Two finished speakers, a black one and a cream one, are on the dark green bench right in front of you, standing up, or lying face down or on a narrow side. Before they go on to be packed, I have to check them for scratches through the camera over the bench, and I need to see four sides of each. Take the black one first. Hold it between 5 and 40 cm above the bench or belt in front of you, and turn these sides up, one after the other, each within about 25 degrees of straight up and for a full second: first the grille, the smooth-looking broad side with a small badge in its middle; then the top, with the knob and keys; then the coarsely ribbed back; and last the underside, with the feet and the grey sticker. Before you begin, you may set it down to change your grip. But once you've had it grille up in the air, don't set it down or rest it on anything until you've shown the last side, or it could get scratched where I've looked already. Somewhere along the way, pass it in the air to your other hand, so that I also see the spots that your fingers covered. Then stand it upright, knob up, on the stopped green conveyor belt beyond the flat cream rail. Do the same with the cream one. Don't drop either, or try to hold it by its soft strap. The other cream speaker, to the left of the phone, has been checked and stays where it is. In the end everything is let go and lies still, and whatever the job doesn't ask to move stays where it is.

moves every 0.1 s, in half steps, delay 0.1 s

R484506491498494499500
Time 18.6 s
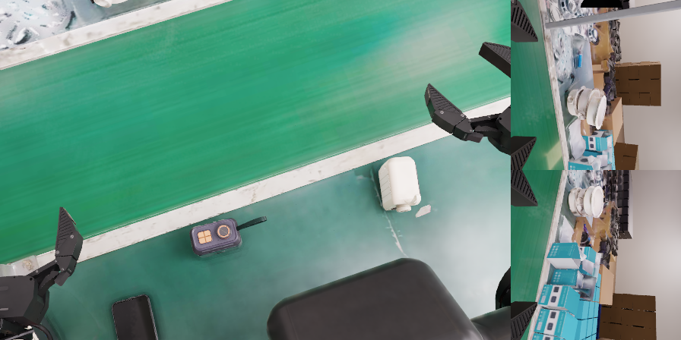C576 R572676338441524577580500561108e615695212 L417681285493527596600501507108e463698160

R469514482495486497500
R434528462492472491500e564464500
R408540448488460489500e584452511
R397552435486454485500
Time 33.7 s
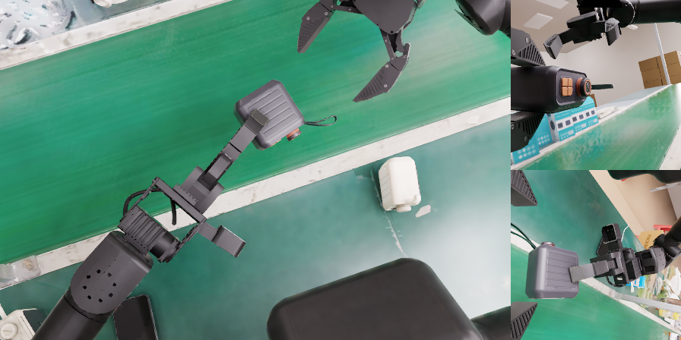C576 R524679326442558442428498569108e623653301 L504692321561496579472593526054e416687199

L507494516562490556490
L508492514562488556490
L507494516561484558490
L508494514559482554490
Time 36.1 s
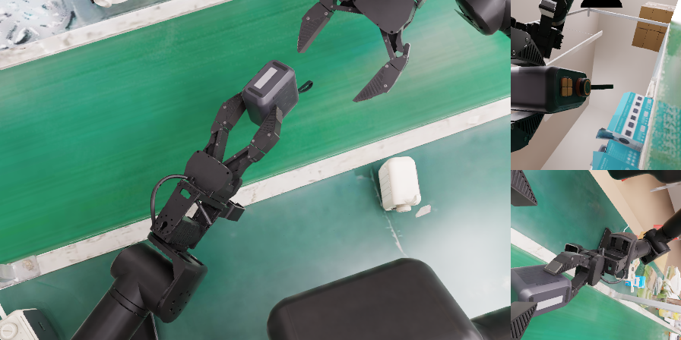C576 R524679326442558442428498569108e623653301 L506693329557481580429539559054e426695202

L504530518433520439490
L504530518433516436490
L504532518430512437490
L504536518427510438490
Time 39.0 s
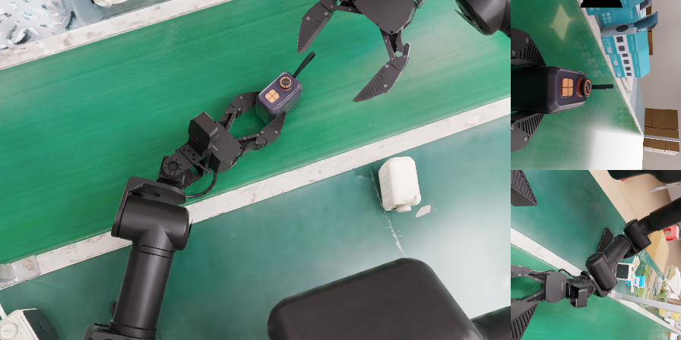C576 R524679326442558442428498569108e623653301 L511734342569529566569499428054e450707216

L500514500
L500514500e488496505
L500520500e485494505
L499524497
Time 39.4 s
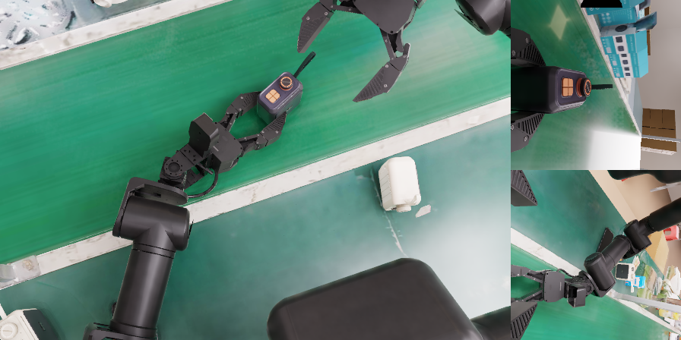C576 R524679326442558442428498569108e623653301 L512734342569527567569500428054e449707216

L500500500500500500490
L500500500
hold
hold
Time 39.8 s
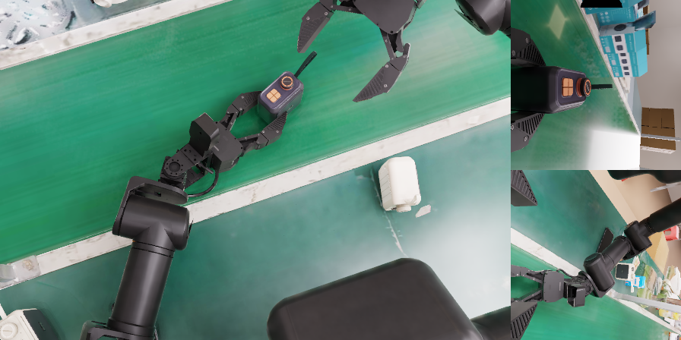C576 R524679326442558442428498569108e623653301 L512734342570527567569500428054e449706217

hold
R504510498501508498500 L498504499500500500540
R507520495503516495500 L498502499500500500540
R521542487507532488500 L498502499500500500540
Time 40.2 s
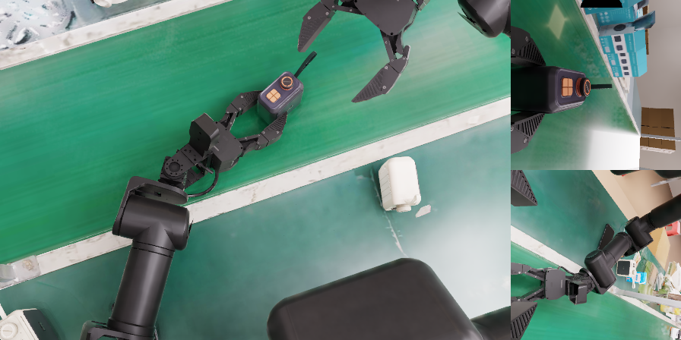C576 R524681326440559446431497573108e626652299 L512734342570527567569500428066e449706217

R527558481511544485500 L497502498500500500533
R538572473509550480500 L491494492500500500520
R540578470506554478500 L484486484500500500511
R542578466504556477500 L467468472e462490469
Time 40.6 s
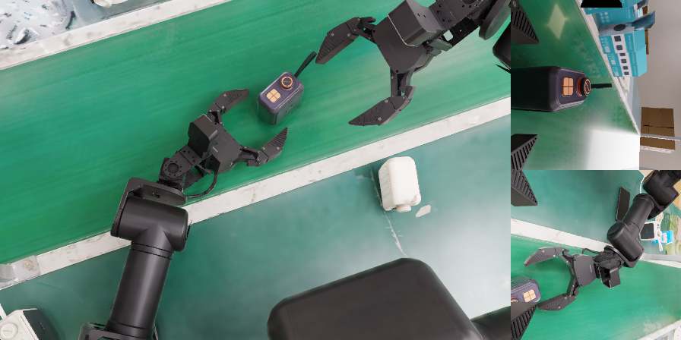C576 R530694324432570477466497594108e642644286 L510733341570527566569500428108e446706215

R540580465503556474500 L457456462e453488457
R539574464499556474500 L462462469
R537568463498554476500 L476474477
R539550467495552476500 L489488487
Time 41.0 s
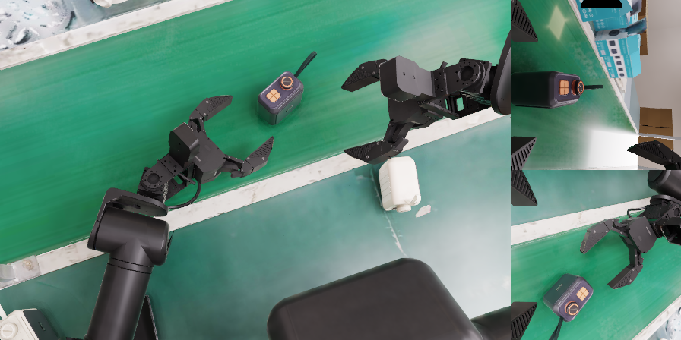C576 R538709320443582507510498599108e648637279 L504726334570527566569500428108e440704209

R539532464493550480500 L495496497
R537514471495552481500
R539508467490552481500
R544506463486558480500
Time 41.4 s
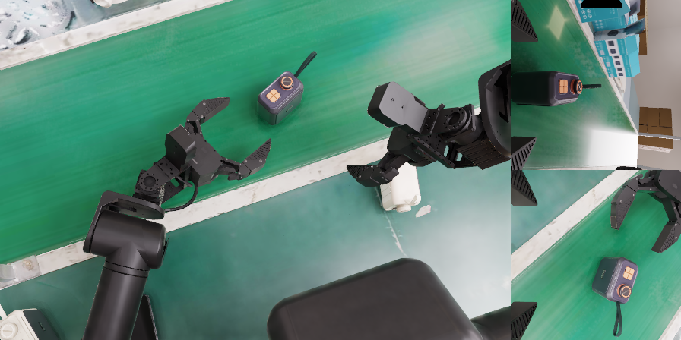C576 R546714315459589521544499590108e647638280 L503725334570527567569500428108e440704208

R548510460483564481500
R554514453476572482500
R560516447473576482500
R561516449471576486500
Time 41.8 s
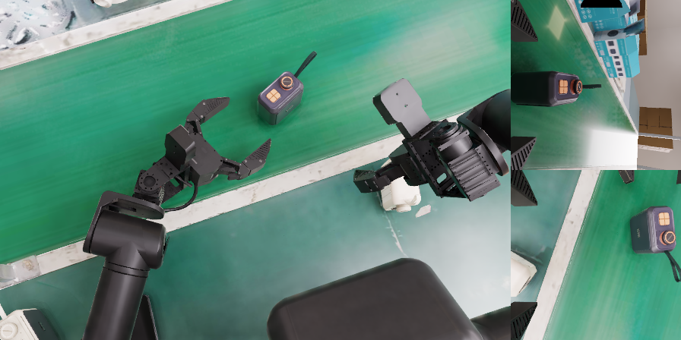C576 R557715307484596523583500556108e647640280 L503725334570527567569500428108e440704208

R559514449469574489500e515484478
R546510464479556493500
R530506476486536497500
R513504485492516498500
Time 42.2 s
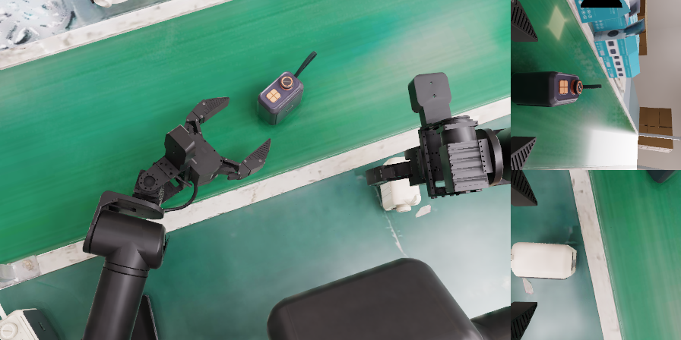C576 R568717299499600508600500509108e649637277 L503726334570527567569500428108e440704208

R504502493
R498502495
hold
hold
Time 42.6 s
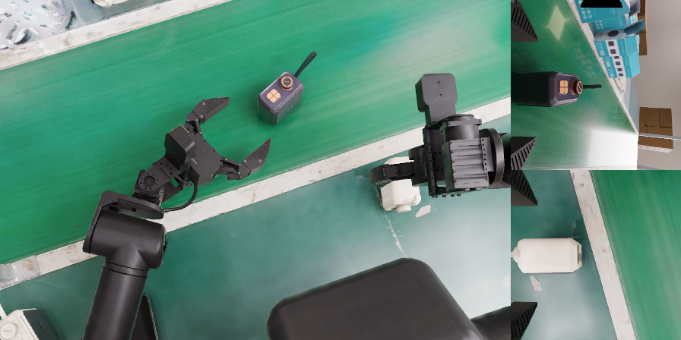C576 R569717298500600507600500507108e649637276 L503726334570527567569500428108e440704208

R499510502
R501518507
R503536511500498500490
R503548511500498500490
R502550504497500501481
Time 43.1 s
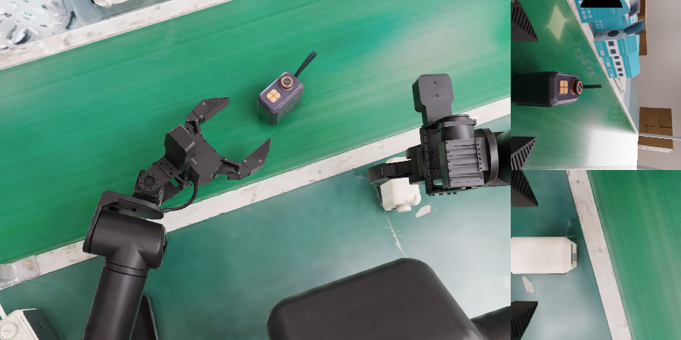C576 R569724301499600508600500508102e649639277 L503726334570527567569500428108e440704208

R502548501497500501485
R502534501498500499479
R501524498498500499485
R500512500500500500491
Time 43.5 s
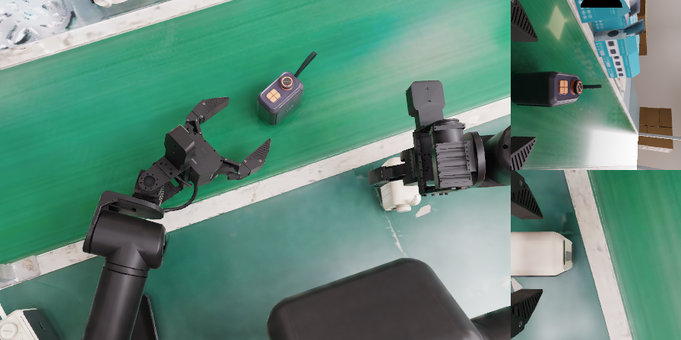C576 R569731301499600507600500508079e648642278 L503726334570527567569500428108e440704208

R501504498
R500500500500500500460
R500500500500500500460
R500500500500500500460
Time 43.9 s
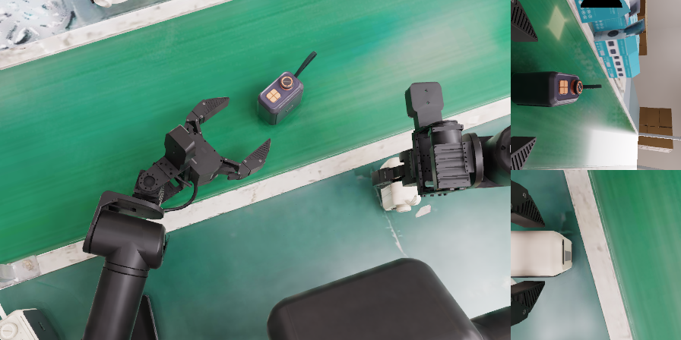C576 R569731301499600507600500507061e648642278 L503726334570527567569500428108e440704208

R500500500500500500460
R500500500500500500460
R500500500500500500460
hold
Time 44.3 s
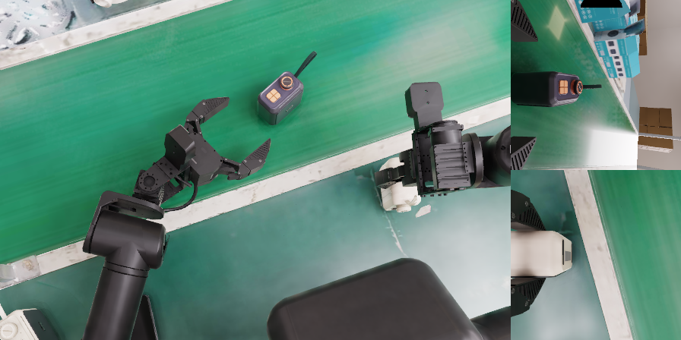C576 R570731301499600507600500507054e648642278 L503726334570527567569500428108e439704208

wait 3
R500486500 L501496498500502500500
R500470500 L504490498499506502500
R495444509506492501490 L505480498499512502500
R490426513512486500490 L508470498501516503500
R478436531528466500490 L508470498500518504500
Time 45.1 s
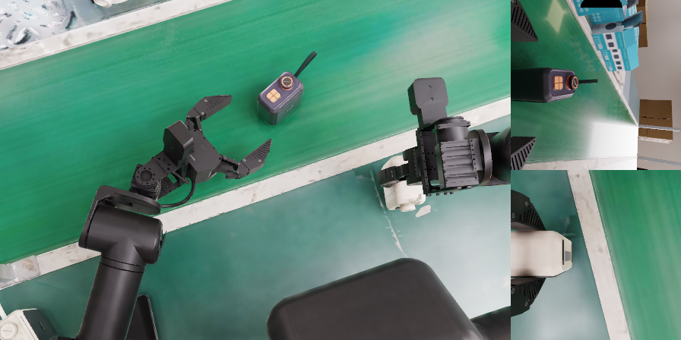C576 R569722301500600510599499512054e649639277 L504722333574528561563500423108e438703211

R465454545544448500490 L509468496500520504500
R459470548552436497490 L508464498500520504500
R455480546555430492490 L508468498500520504500
R456486544555434488490 L509466496500520504500
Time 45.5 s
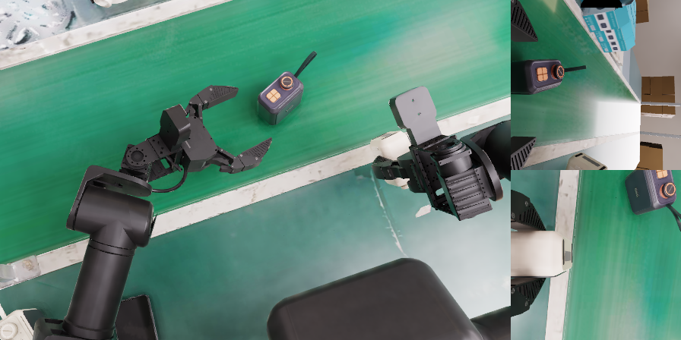C576 R562715313491589544584483551054e648640278 L507715332582530549551501414108e434699218

R457488540555438488490 L509468496500520504500
R458488538555442488490 L503464495502518505500
R462490534552448486490 L499464490500516504500
R466494531550454485490 L495462485501516503500
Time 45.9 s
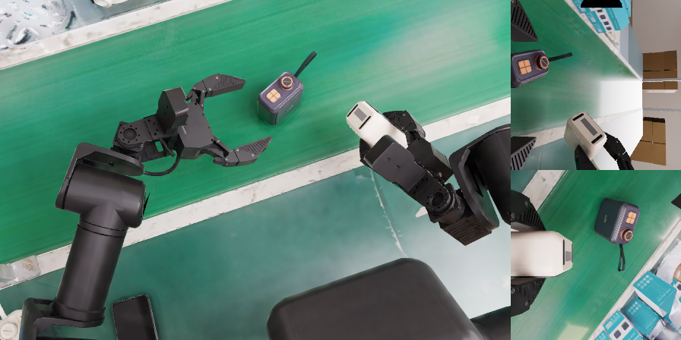C576 R553711323473566570554450568054e648643278 L508708330587532537538502408108e431696224

R467494530549458486490 L494460483501516503500
R470498524549464486490 L494460483500514504500
R474498526550468485490 L494458483502514505500
R471502527552468486490 L494458483502516504500
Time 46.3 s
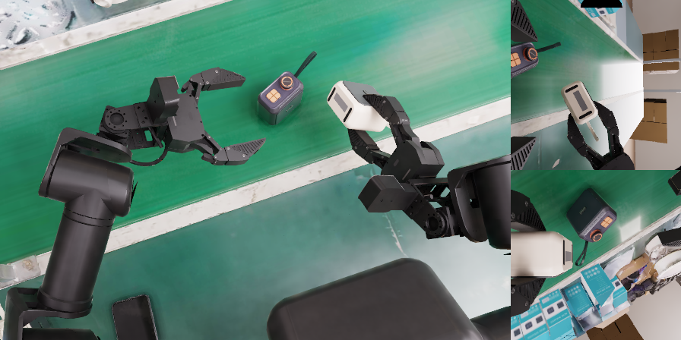C576 R546708330458542581533424557054e648647277 L507700326590534528529502404108e429692228

R471500532556470486490 L492458482501516503500
R470502533558474487490 L491462483501514503500
R470502533557478489490 L492464486501512503500
R478500527543484492490e487544495 L495474488501510503500
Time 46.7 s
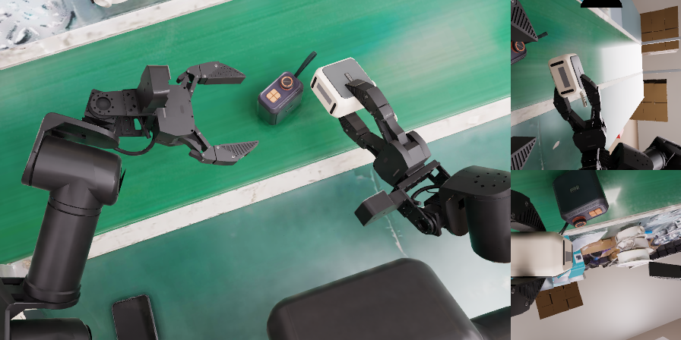C576 R538705338442507581515403519054e646655275 L505691322592535517517503402108e426688232

R485500522529490493490e490534494 L496482491501506503500
R496500511514498499490 L498494495
R498500503 Le505504503
R497496501 Le508506502
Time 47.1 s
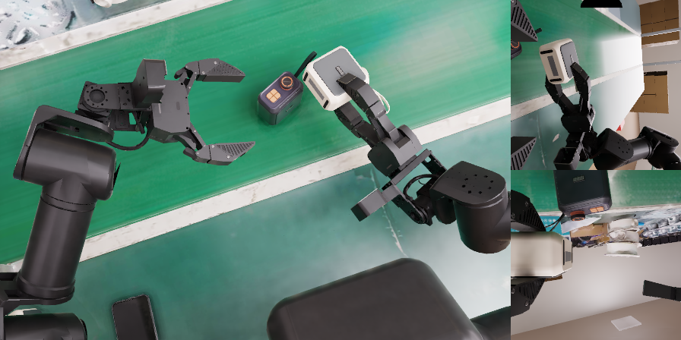C576 R536706340439499579512401508054e644660275 L505689321592536515514504401108e425686233

R499494502
R501494503
R501494503
R499496502
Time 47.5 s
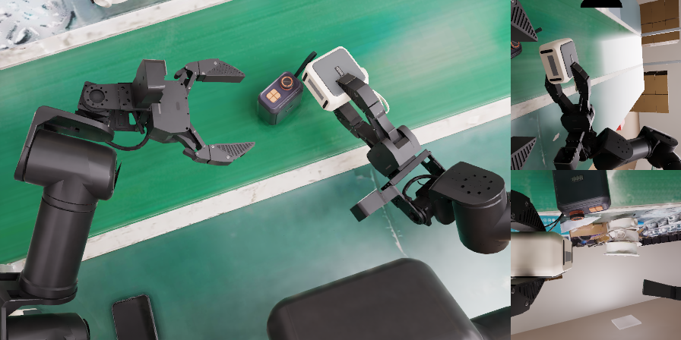C576 R536706340439499579512401508054e644660275 L505688321592536515514504401108e426687233

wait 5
R499496497506494490490
R497496494513488482490
R497494489526476466490
R494496483537466455490
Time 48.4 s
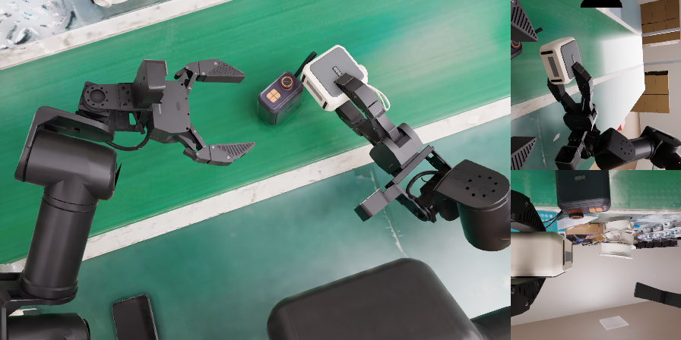C576 R535704339433498574502400500054e645657275 L505689321592536515514504401108e426687233

R497494485548462452490
R496494482552458453490
R499494486557458456490
R500490488561460461490
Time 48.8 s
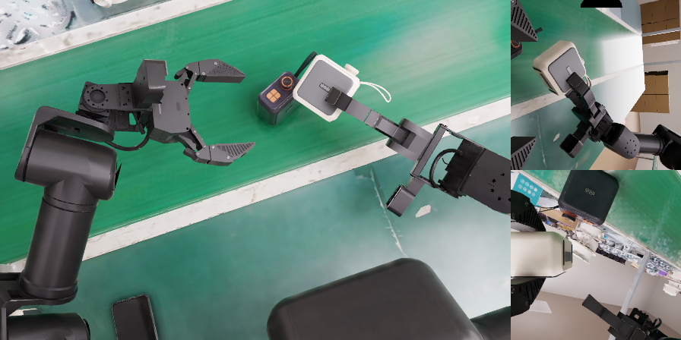C576 R532702334413502550476411461054e649648275 L505689321592536515514504401108e426687233

R497490489564460468490
R497488489567458471490
R496488491570456478490
R493484492572456483490
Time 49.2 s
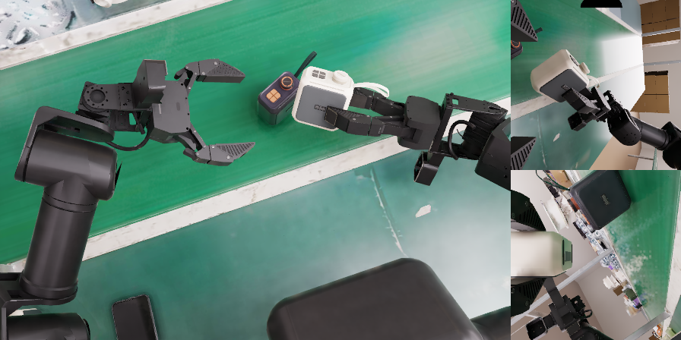C576 R531700328401506516483454413054e648646276 L505689321592536515514504401108e426687233

R493488492568458490490
R493484492566458496490
R495488497548470500490
R495488504530482503490
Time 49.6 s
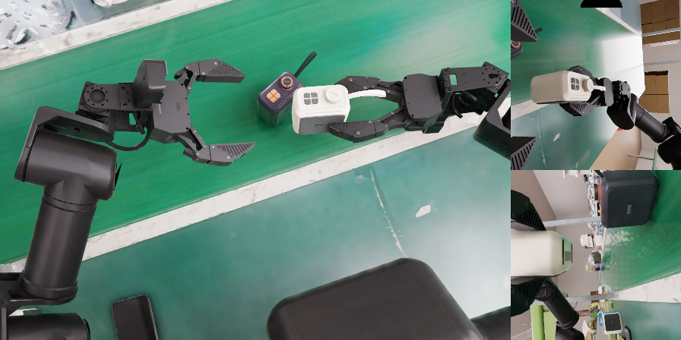C576 R529698324401510489511498401054e645649280 L505689321592536515514504401108e426687233

R498496503514492503490e495518502
R499498506e500512496
hold
hold
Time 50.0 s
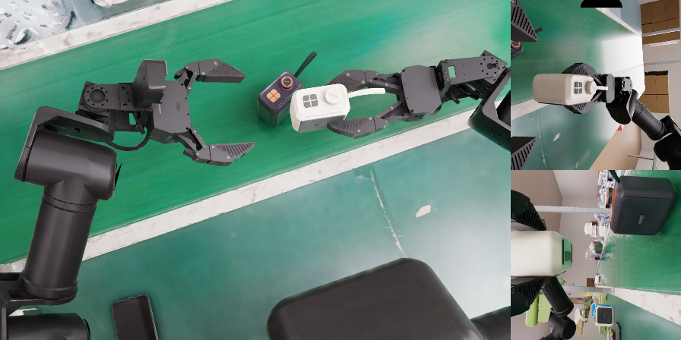C576 R529697325401509486515505401054e644652281 L505689321592536515514504401108e426687233

hold
hold
L511504501
L523508504
L545518505
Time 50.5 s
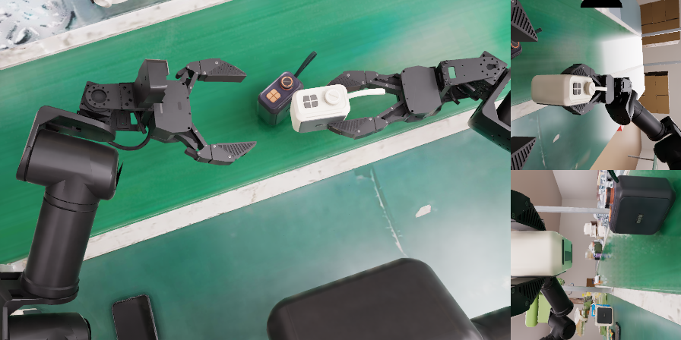C576 R529697325401509486514505401054e644652281 L507689322592536515515504401108e427688234

L562524505
L564526504500500500490
L557524505500500500490
L549520503500500500481
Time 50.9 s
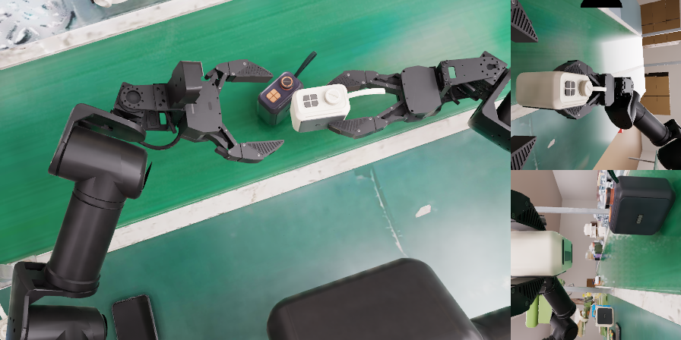C576 R529697325401509486514505401054e644652281 L519694323592536516515505401102e432690236

L542520503499500502485
L529516502499500502480
L520510502500500500485
L508504502500500500460
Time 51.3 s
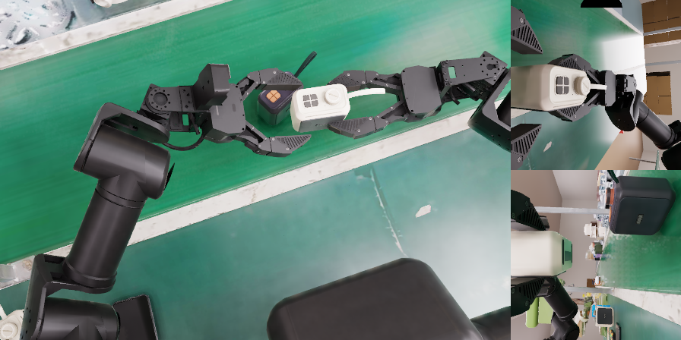C576 R529697325401509486514505401054e644652281 L525696324592536516515505401083e435692237

L504502500500502500460
L502502501500500500460
L502500501500500500460
L501500498500500500460
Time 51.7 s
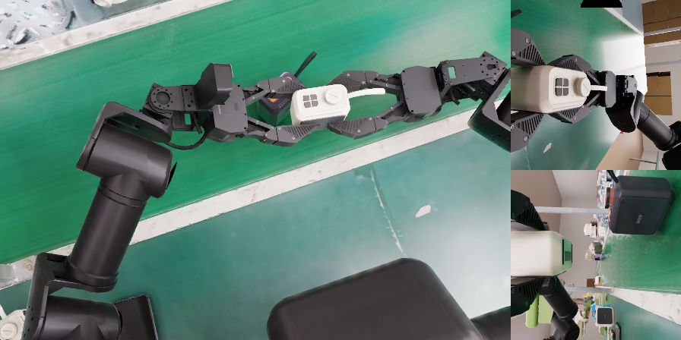C576 R529697325401509486514504401054e644652281 L525697324592537516515504401054e436692238

L501500498500500500460
hold
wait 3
R500500500500502500540
R500500500500502500540
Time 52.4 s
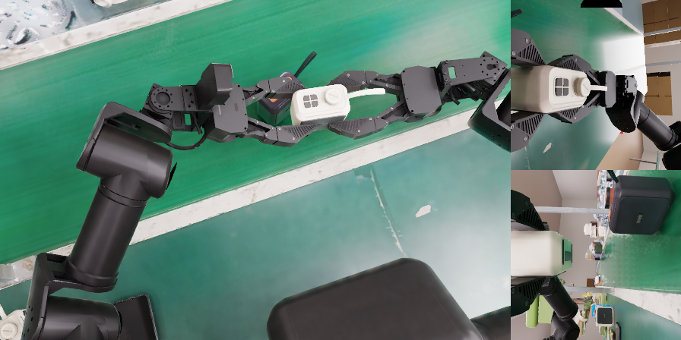C576 R529697325401509487513505401057e644652281 L526697324592537516516505401054e436692238

R502500497499498497540
R504502498499498497532
R520498505500500500518
R538496506500500500509
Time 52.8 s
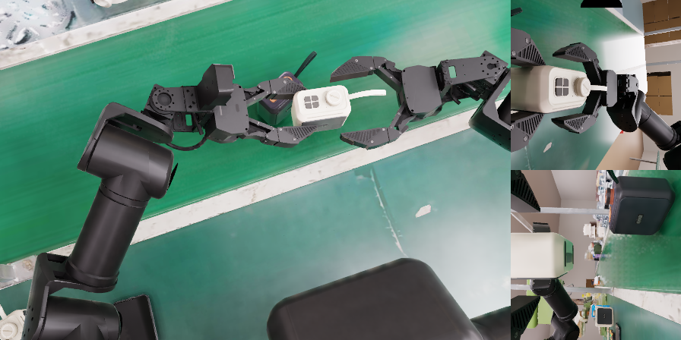C576 R530696325401509486514504401101e644651280 L526697324592537516515504401054e436692238

R576500511
R605496514
R591502515 L498498503513502498490
R561504510 L498496503526502499490
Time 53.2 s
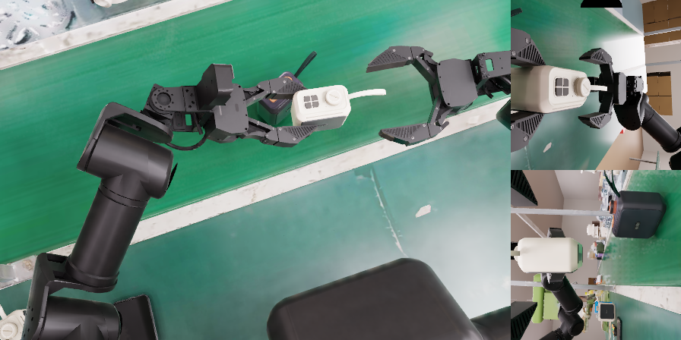C576 R547694328401509487514505401108e647646278 L526696324592535516514508401054e436693237

R530504501 L496498507550502501490
R512506500 L495494509571502501490
R503504499 L493496508579500506490
L493498508585498509490
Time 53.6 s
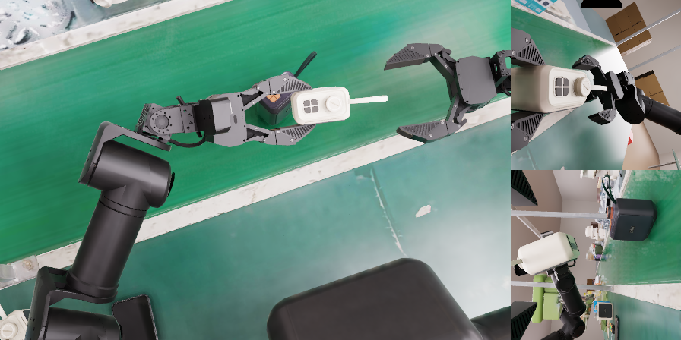C576 R551694328401509487514505401108e648645277 L525694326592527528513547413054e436695233

L493494508589496514490
L493496508589492518490
L493492508582490521490e506514478
L494490506577488523490e510516474
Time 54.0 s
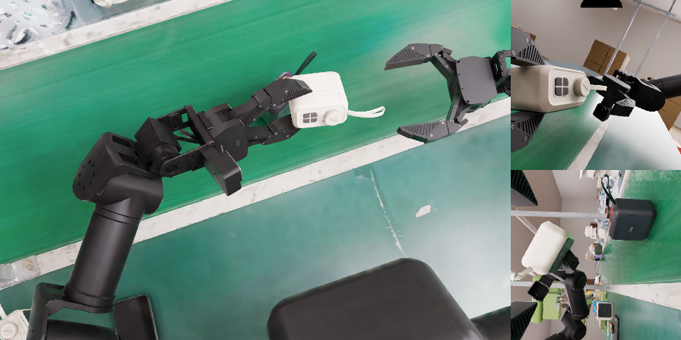C576 R551695328401510487514505401108e648645277 L524693328588514546506592461054e435697228

L498486503556490515490
L500488500535494508490
L500494500516498504490
hold
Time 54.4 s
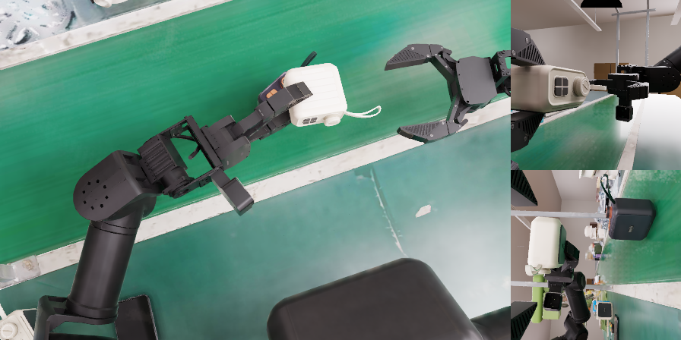C576 R551695328401510487514504401108e648645277 L523692329583505555496600497054e436699224

hold
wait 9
L500500500511496504490
L500498500523494508490
L499496502543488518490
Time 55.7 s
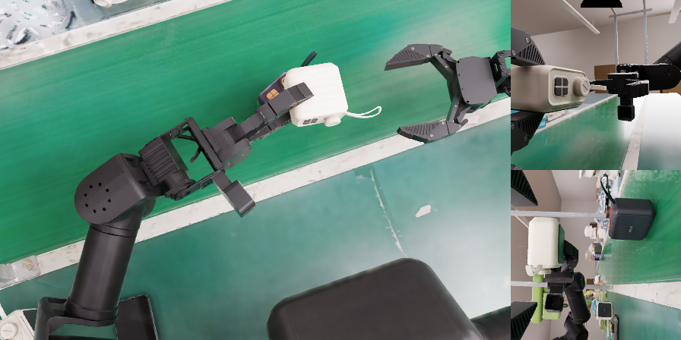C576 R551695328401510487514504401108e648645277 L524691329582502557493600506054e437700222

L497492505561482526490
L501490498566478530490
L503490499566474533490
L506488497565472535490
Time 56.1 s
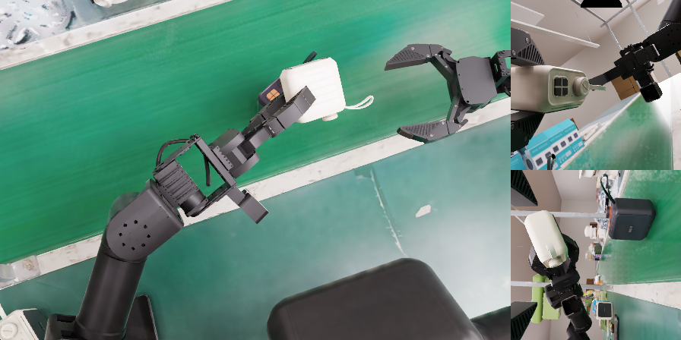C576 R551695328401510487514504401108e648645277 L522690331572490568465580548054e439703213

L508490493563472536490
L511488493560470536490
L509490496558466540490
L510490494553466540490
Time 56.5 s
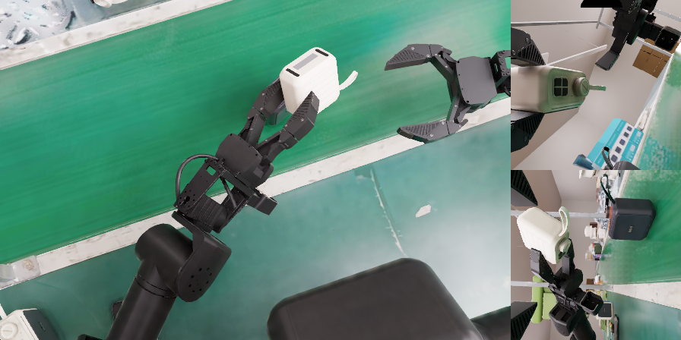C576 R551695328401510487514504401108e648645277 L522688332562478576436543564054e444706205

L508494498551464540490
L508498498536474530490
L508500498522484517490
L501498498511490509490
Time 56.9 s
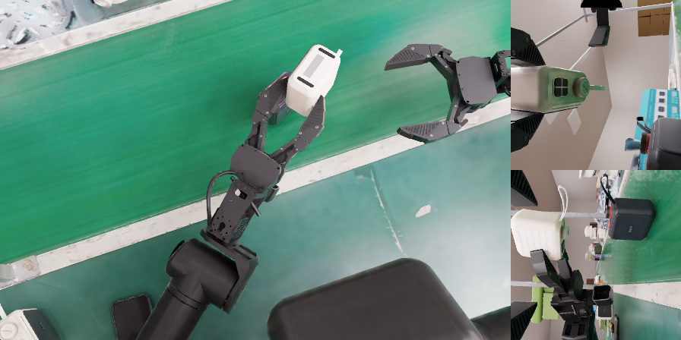C576 R551695328401510487514504401108e648645277 L523686332551467580416501554054e449708202

hold
hold
hold
hold
hold
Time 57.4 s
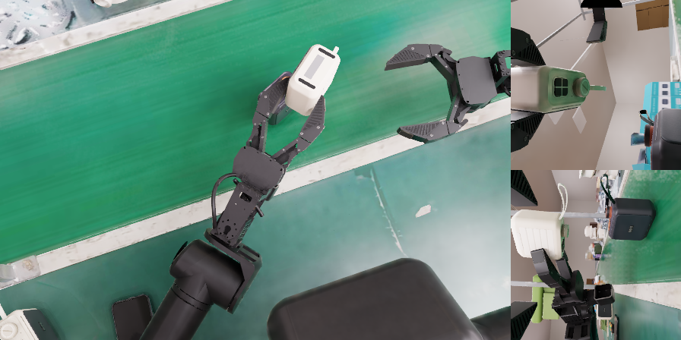C576 R551695328401510487514504401108e648645277 L523686331550467580415500553054e450708202

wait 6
L493506501492504491490
L485510498483508481490
L464524495464512466490
L448532494447518452490
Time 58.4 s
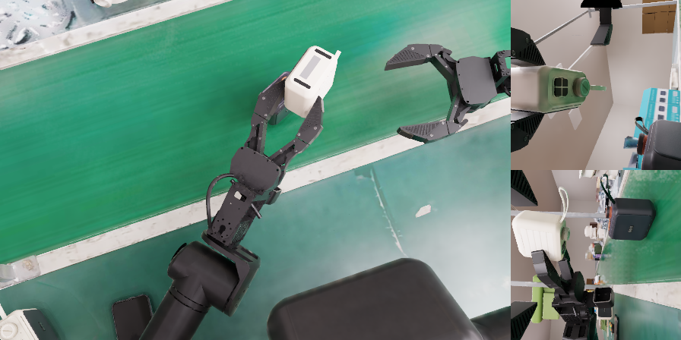C576 R551695328401510487514504401108e648645277 L521688331550469581419516556054e449708201

L440532491444518445490
L438530492443514442490
L439534490440510440490
L436534491441508439490
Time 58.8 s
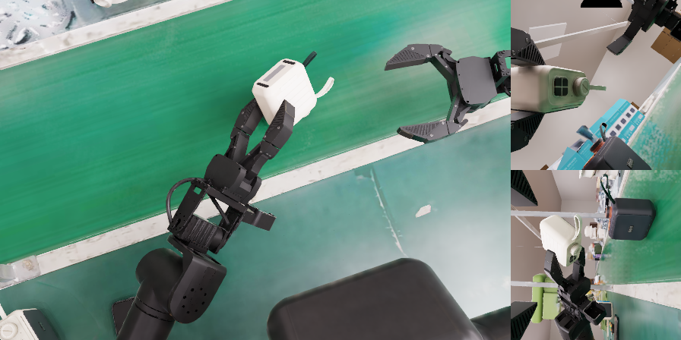C576 R551695328401510487514504401108e648645277 L510695329550484585445570545054e442705195

L436534491442506437490
L432540494439502438490
L433540492440498436490
L433540492439494433490
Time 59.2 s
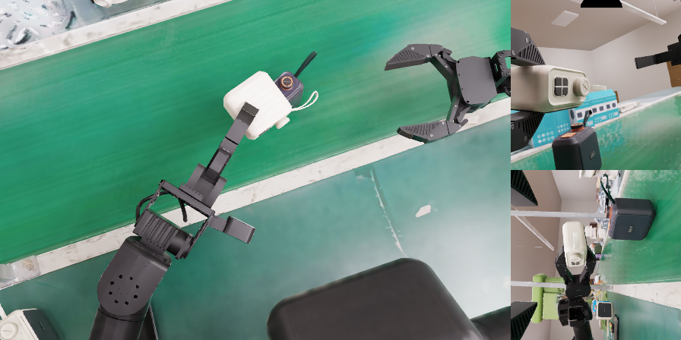C576 R551695328401510487514504401108e648645277 L496703327548501587497600500054e439703191

L432542489437490432490
L432540491438486430490
L432540489438480428490
L432540489436478427490
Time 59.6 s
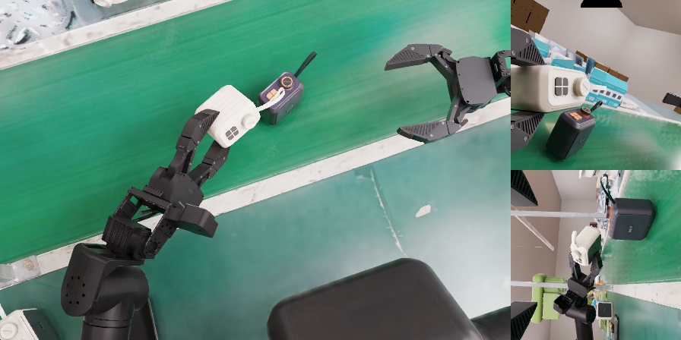C576 R551695328401510487514504401108e648645277 L485711325546517587543582462054e441703187

L435534489440474427490
L432530491442468428490
L443534491450470437490
L448534494460472449490
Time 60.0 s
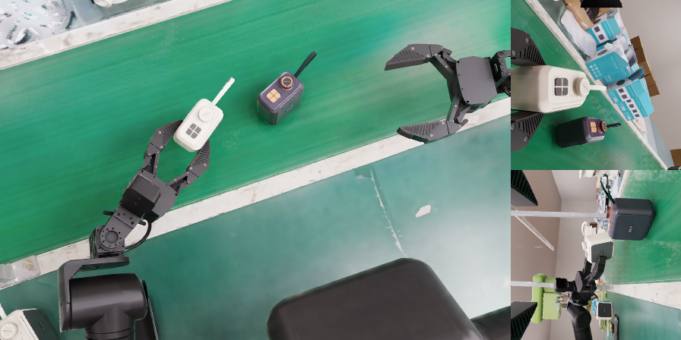C576 R551695328401510487514504401108e648645277 L470721322542535584585518451054e450706184

L467544497476482470490
L481546501491492488490e498500499
L493540501498498495490e487496495
L498530499
